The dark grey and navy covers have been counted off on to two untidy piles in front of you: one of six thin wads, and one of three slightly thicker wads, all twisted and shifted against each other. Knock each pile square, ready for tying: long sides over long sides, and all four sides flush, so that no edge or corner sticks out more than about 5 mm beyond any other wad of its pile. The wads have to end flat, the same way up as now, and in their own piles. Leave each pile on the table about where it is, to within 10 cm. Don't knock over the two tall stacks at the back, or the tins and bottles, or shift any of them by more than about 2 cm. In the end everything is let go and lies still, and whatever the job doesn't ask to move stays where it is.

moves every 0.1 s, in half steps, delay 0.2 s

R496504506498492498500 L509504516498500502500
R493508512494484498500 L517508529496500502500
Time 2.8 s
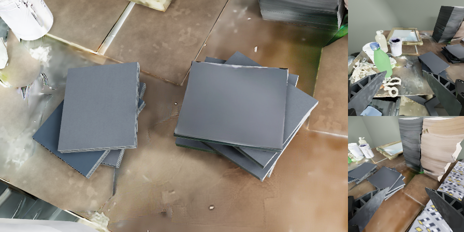C563 R551622306475558577596503529082e535591187 L356620323538558572589500454083e350578202

R487516525490470496492 L538514550492502502493
R481520533486460495493 L551520564488502505493
R478522539486456493490 L567520567488506507490
R478522541486454491494 L569520565488506507493
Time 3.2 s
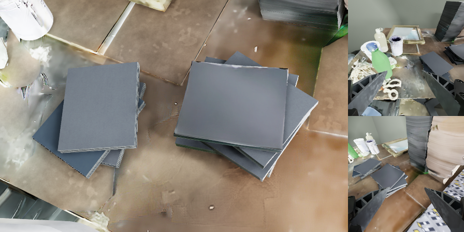C563 R550624309465562570590503543077e543588193 L360623331535562570589500455078e345579209

R476526543485450489490 L581522563488504507490
R474526547485446487492 L591524562486504507493
R470528551485442483488 L609528555484506509488
R466530556487438481491 L616530553484506509491
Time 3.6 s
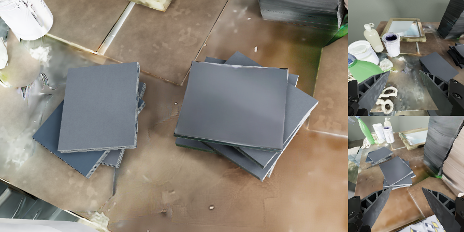C563 R545628316449571549572503570065e558582211 L373628344532570564589500455066e334580228

R463532560489434478487 L632532540482508509487
R461534562491432478491 L638534532482506511491
R459534564493430476487 L649534516483508513486
R459536564495430476490 L658536501480508511490
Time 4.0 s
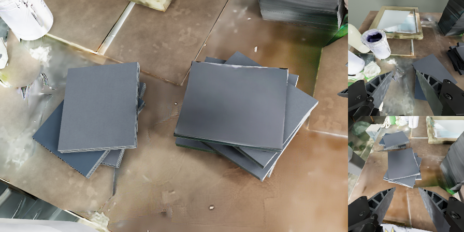C563 R540634327446582519535502594050e567578238 L396634354528579554589499455051e329578259

R455534564499430476486 L665538483480506511486
R457536560503432476491 L665536471482506511491
R456534556505434478487 L664536451482508511487
R458534554505436478491 L661534439482506511491e644502628
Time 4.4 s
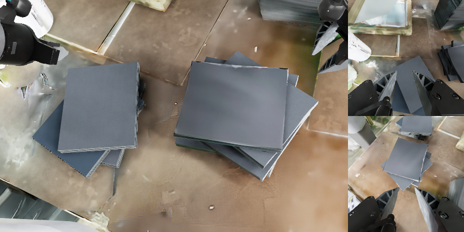C563 R533641339458591494486501599033e565575266 L427641354523588543589499454033e342574294

R462532550507440480488e452476586 L653532423484506511489e651506604
R462528546509444484493e453472572 L646528414486506509493
R472520543511450485490 L630526408486504509490
R472518541511454487494 L620524405486504507493
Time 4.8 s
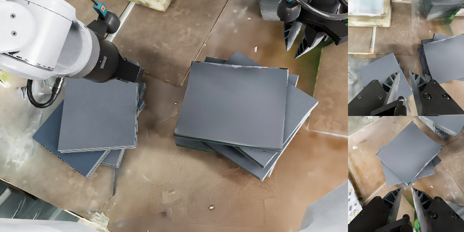C563 R526648349477596484445501584018e557573285 L457647341517593531588500453019e369573318

R474522537512456489494 L614522397488504507494e643494520
R471524533512456491500e467482533 L607522389488504507500e644492506
R477520523508466494500e473478525 L580516410494504506500
R489508519508476494500 L557512431496502504500
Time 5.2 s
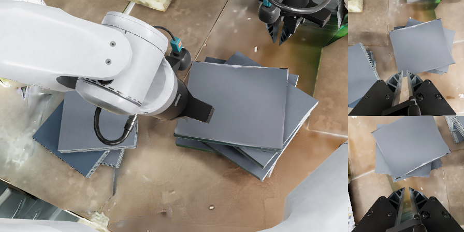C563 R521652357490599488421499561007e550571293 L481652321513597522588499452008e396574325

R495502512504488496500 L528508465
R496502502 L509502488
hold
hold
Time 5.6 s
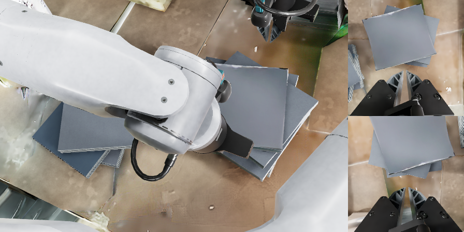C563 R519654360495599491413500549006e547569296 L491654309511598519587500451006e412575325

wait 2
R504520500500502500500 L498524498
R506540500 L496548496498502500500
R504578496 L494584494
R500602496 L496602498
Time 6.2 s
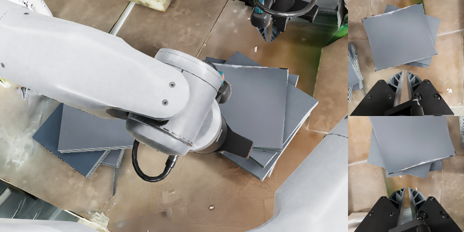C563 R519656361495599491413500549006e546570297 L490657309511598519587500451006e412577324

R498608492 L494606496
R498602492496500502500 L496600494
R493570484490500506500 L500568498500500502500
R489540474482500509500 L502538502502500500500
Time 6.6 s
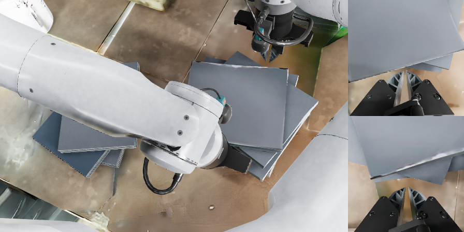C563 R519674361495599492413499549006e544578299 L490676310511598518587499451006e413585324

R481516469480500511500 L509512514
R474508463478500511500 L509502520504500498500
R479502469484500507500 L511494522
R479504477490498504500 L511492520504502498500
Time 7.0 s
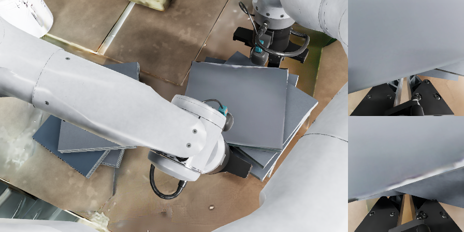C563 R517681357489598482413499549006e540583302 L490683310511597519587500451006e415589323

R483504481494498504506 L511494518504500498506
R483504483496498504506 L511492522504500498506
R485504483496498504517 L511492524504500498517
R487504483496498502514 L513492523504498496515
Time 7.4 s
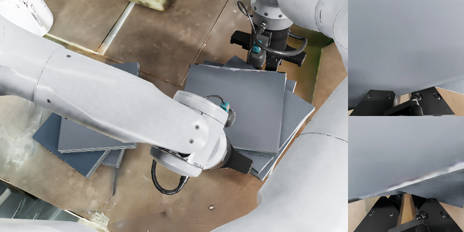C563 R515681353486596475413500550008e539584303 L491682313511597520587501450008e415588323

R489504482496498502524 L513490521504498496524
R491504480496498502518 L513490523504498496517
R493506478498498500526 L511490528504498498526
R493506478500498498518 L509490532502496500519
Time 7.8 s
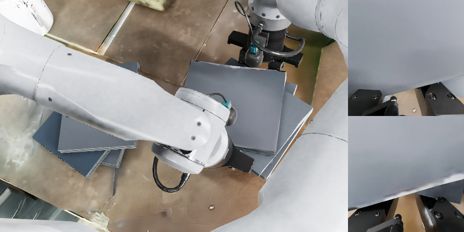C563 R513680353485596475414499550031e540583302 L492682313512597519586500449032e416588323

R491506478502498498525 L507490534500496502526
R489506478502496500517 L508490536500496502517
R487506479500496500520 L506492536504496500521
R489506478498496500514 L506492536506496500515
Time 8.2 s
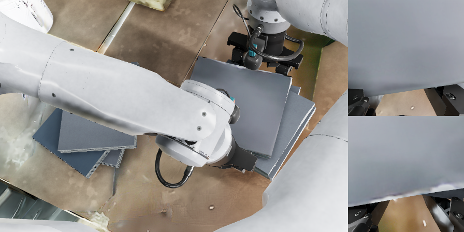C563 R514680352487597479414500551061e542582301 L493681312510598515586499449061e416588323

R487506479496496502512 L504492536506496500513
R487506479494496504507 L506492538508496498508
R485508479494496504504 L504492538508496498505
R485508479494496504500 L504492536508496498500
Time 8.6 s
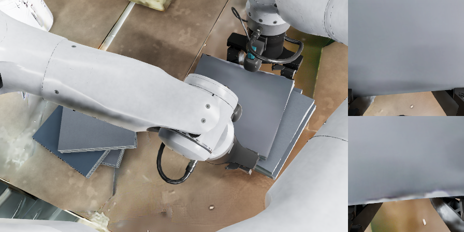C563 R514680352489597481414500551078e543581300 L493681312509599513586499449078e417588322

R487508479494496504500 L504492536508496498500
R487508479494496504500 L504494538508496498500
R485508479494498504500 L504494538508496498500
R485508479494498504500 L504492536510496498500
R485508481494496504500 L504492536510496498500
R485508481494496504500 L504494538508496498500
R485508479494496504500 L504494538508496498500
R485508479496496504500 L504492536508496498500
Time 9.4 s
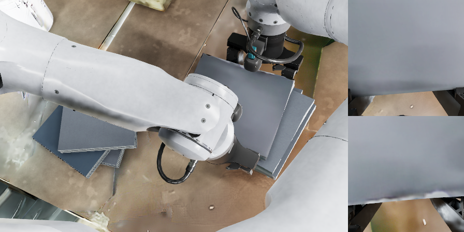C563 R514679352488597480414500551080e543581300 L493681312509599513586499448080e417588322

R485508481496496504500 L504492536508494498500
R485508479494496502500 L504494536508494498500
R485508479494496502500 L504494536510496498500
R485508481494496504500 L504494536510496498500
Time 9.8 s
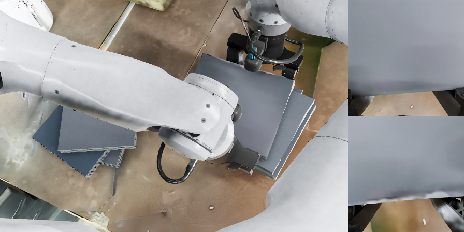C563 R514680352488597481414500551080e543581300 L493681312509599512586499448081e417588322

R485508481494496504500 L504492536508496498500
R485508481494496504500 L504492536508496498500
R498510492498496502500 L499500516506494500500
R510512504502494498500 L492506496504494500500
R510512504500496498484 L492508496504496500484
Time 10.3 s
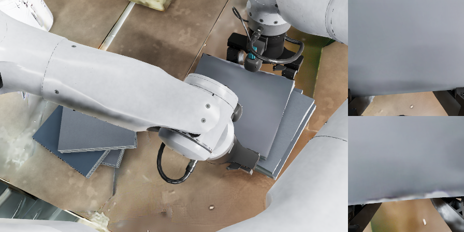C563 R514680352488597481414500551081e543581300 L493681312509599513586499449081e417588322

R504506504498500500484 L492508494502498500484
R500506502498500502467 L496506498504500500467
R498506498498500502475 L498506500504500500475
R492504490496500502484 L505502516504500498484
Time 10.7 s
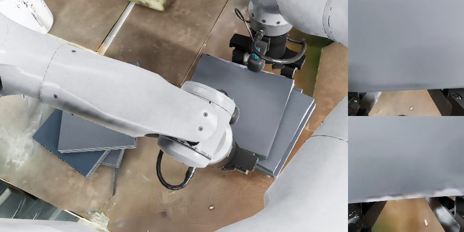C563 R515681352489597480413500549061e542582300 L493682312509598516587499452062e417589322

R485502483 L511496530504502498500
R485502483496500502500 L509494532504500498500
R483502479494498504500 L508492536508498496500
R483502481494498504510 L508490536508498496510
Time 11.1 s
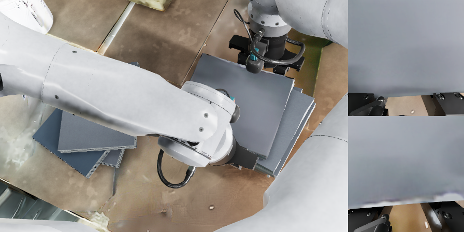C563 R515681352489597479413500550040e542582300 L493683313510598516587500450041e417589322

R481500483496498506511 L506488536508498498510
R479498485498496504519 L503486534506498498518
R479498485500496504514 L503484534504496500514
R477498487500496502520 L502484536504496500520
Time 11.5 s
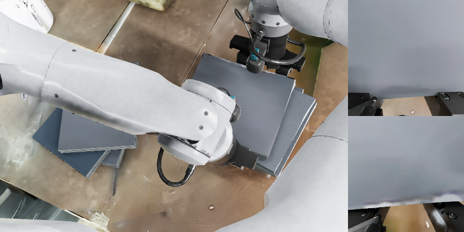C563 R515681351489597479414501550050e543582300 L493682313510598516586499450051e417588322

R479498487498496502514 L501486534504496500514
R479498487498496504517 L501486534506496498517
R479500487498496504511 L501486532506496498512
R486504491498496504507 L501494522504496500508
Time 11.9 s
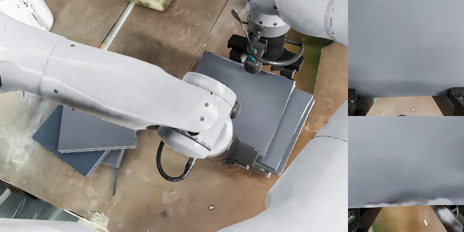C563 R514680351490598481414501550071e543581300 L493681314509599514586499450071e416588323

R490508496500496504500 L501502512
R498508506 L496504498506498498500
R507508516500498500500 L489506482510498496500
R507504514 L489506484
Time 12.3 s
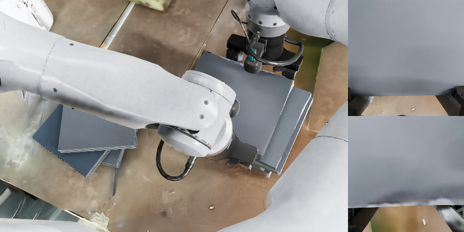C563 R514680352489598482413500549081e543581300 L493681314509598515587499451082e416588323

R500502506 L493504488
hold
hold
hold
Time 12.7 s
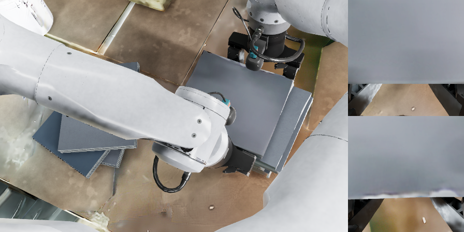C563 R515681354490598482413500549082e542582301 L492682312511598518588500452082e415588323

R514460509500506502500 L488462491500508502500
R529420519500514502500 L477422481500514502500
R547394522502530500500 L466398489500528498500
R557394512502542498500 L452398500500540498500
R563414483504556500500 L443418529502554498500
R562434459504568500500 L440436547502566498500
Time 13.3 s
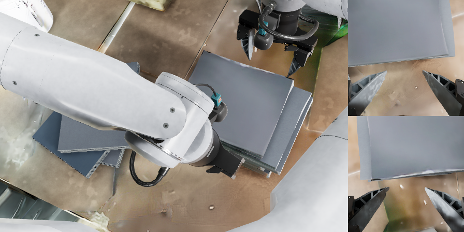C563 R519669355487597481418500558082e545577298 L487670309511598516581500442082e410581325

R561460431500576500500e571472393 L437462571502572498500
R555478420500582502500e569484379 L444478583500576498500
R540490406502588502500 L454494598498578502500e447478488
R526492397502590502500 L467500608498582502500e504420490
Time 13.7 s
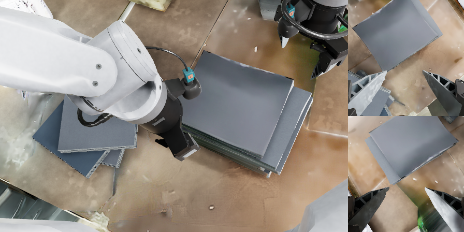C563 R532656346481598491460501592082e558570280 L475656319520598509536501407082e389570325

R506496398502584502500 L473502621500598506500e554388492
R492496406502578504500 L470502639502614510500e584398494
R485496431502556504500 L460502630505612518500e590418496
R486496455502536504500 L445504619507606524500e590440496
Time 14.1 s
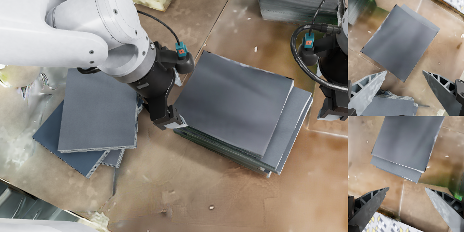C563 R536655327480598504522500598082e568574253 L477655331530595501505499400082e386567323

R491496480502518502500 L436502589505580528500e570460497
R496498494 L441502559505548526500e544476496
L477498527504510510500
hold
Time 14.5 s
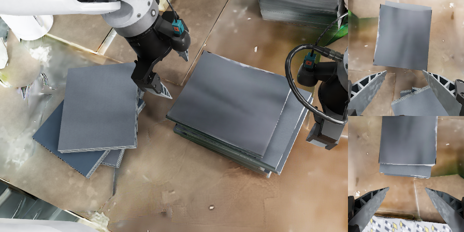C563 R534655319481598509543500590082e568579240 L473656346522597490459500409082e396559323

hold
hold
hold
R496516494500506500500 L504528504500506502500
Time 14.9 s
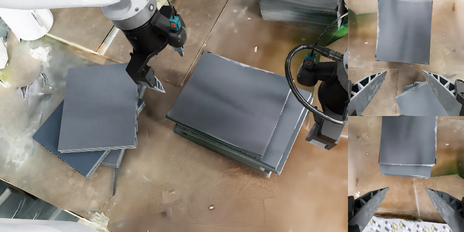C563 R533655319480598509543500590082e568580240 L472656348519598491456500410082e398558323

R494534490500510500500 L508556508500510502500
R493570482498508500500 L510598502498510500500
R495594484498506500500 L512622499498508498500
R497602484496502502500 L510612490496504498500
R499600488498500504500 L511586487496500496500
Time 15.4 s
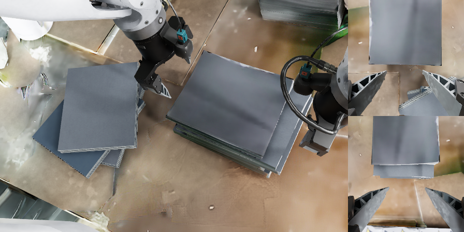C563 R533661319481597513548498588082e568580239 L473665350519598490452501412082e402564324

R502574490 L523544483496500494500
R501550488496498502500 L533514477496500494500
R494524496500498504500 L541496476496500494500
R492510498500500504500 L539494476498500494500
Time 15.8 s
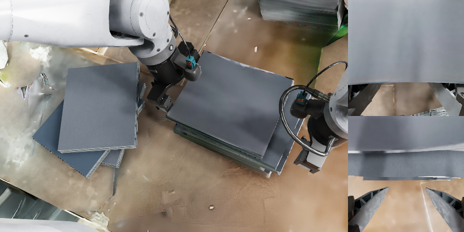C563 R532679318479597513550499587082e568579245 L476683347522597487451500413082e406576325

R474502507500500504500 L529496481
R463498518500498504500 L525494481498502494500
R461498516 L521494483496502496500
R463494516 L521492481496504496500
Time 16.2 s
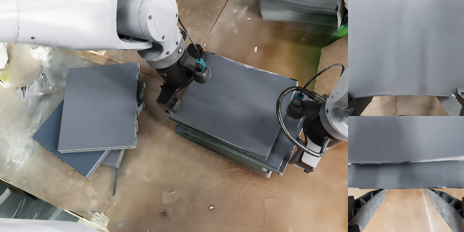C563 R529681319476596514550500586082e568578248 L481682345524596487452500412082e408577325

R470492509502496502500 L523492481496504494500
R474490507504496504500 L525490479496504494500
R478490505502496506500 L525490477496502494500
R478490505502496506500 L527488477496502494500
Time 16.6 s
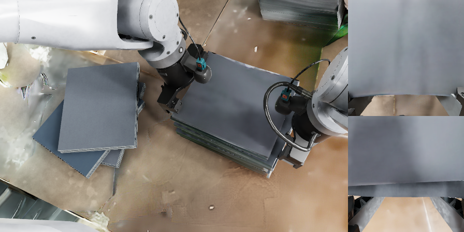C563 R526681321477596514550500586082e568577252 L481682345524596487452500412083e408577325

R478490505500496502500 L527488477496504496500
R480490505498496496500 L527488477498504498500
R480490505496496494500 L527488477498504500500
R480492505496496494500 L527490479500504500500
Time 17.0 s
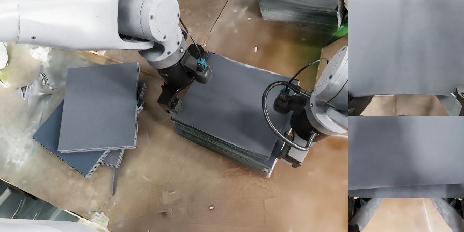C563 R526681321478597513551500586082e568577253 L481682345523596487452500412083e408577325

R498498496 L506498494502504504500
R518504489 L484504509502504506500
R516504489 L486504509
R512504493 L492504506
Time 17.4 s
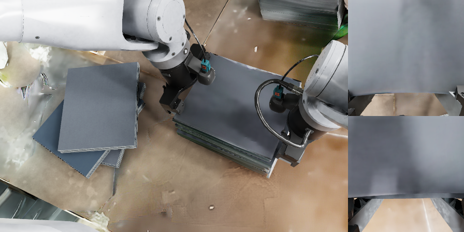C563 R526680321482598511549500587082e568576255 L481682345520597489452500413083e410576325

hold
hold
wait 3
R500502500500500500490 L502504498498502496490
R498504498500500500490 L504506498496502492490
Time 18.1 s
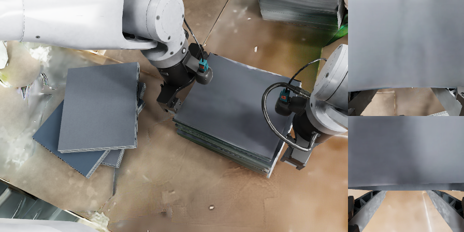C563 R527681320481598511549500587082e568577253 L480682346518598489451500413083e410576325

R498504498500500502493 L508502496496500492493
R496506498500500504500 L516496491496500492500
R494506500 L518494489498500494500
R492506502502502502500 L516494491
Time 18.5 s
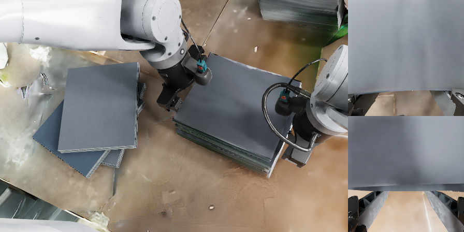C563 R527681320480597511549500587072e568577253 L481683345522597487450500414073e409577325

R484498507502500504500 L518492489
R478492507 L519490487498502496500
R476490509502496502500 L521488483496502494500
R474488509504496504500 L523486481496502494500
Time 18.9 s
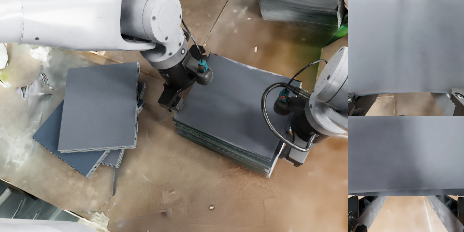C563 R526681321478597512550500586072e568577253 L481683345522597487450500413072e409577325

R476486507502496504504 L523484481496502494505
R476484507502496504500 L525482481496504492505
R480484507502496502509 L523482483498504494509
R484484507500496498507 L523482485500502498506
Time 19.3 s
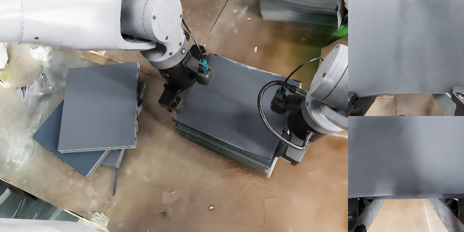C563 R525681321478597512550500586074e568577254 L482682344523596486450499413075e409577325

R486486509498496496505 L519484487
R486488509500496496500 L519486487500502500500
R492498508500496498500 L512496493500502500500
R496504506500498498500 L504506500502500500500
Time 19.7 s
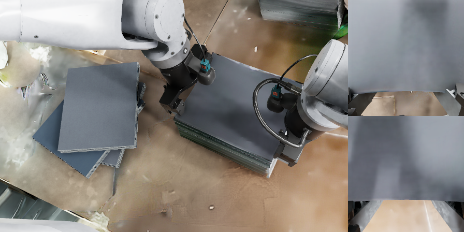C563 R524679321481598510550501587081e568576255 L482681344522597487450500413081e409576325

R508508498 L492508506502500502500
R520508489502500502500 L479508515504500506500
R518506489 L481504513
R508502496 L492500506
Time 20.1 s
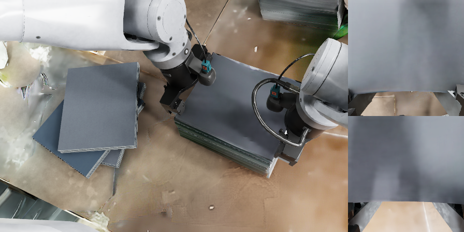C563 R525680321482598510549500587081e568576256 L481682344520597489450500413082e410576325

hold
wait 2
R500458500 L496460502
R502416498 L496420502
R502380508504498502494 L476386507500498498495
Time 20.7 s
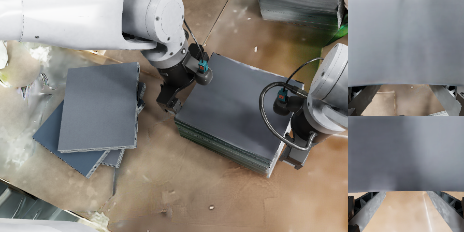C563 R527680319482598509550501587082e568577253 L479681345518598489450500413082e409574325

R500368510506498502494 L454376506500496498495
R473394517506496502484 L418400510502492498484
R445426518506494502487 L398430508502492498487
R407460520502490500477 L372458508500490500477
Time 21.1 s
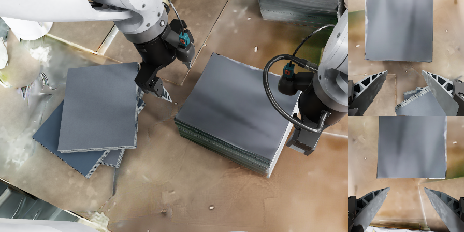C563 R527658319481598509548501588074e568577245 L472661346518598489452500412075e399561323

R379480525502488498483 L358470508500490500483
R355498522500484496475 L348486507498488500474e374492453
R339508521498482496483 L346496507498488500482e378504447
R333516519498482498476 L354506504498488498476
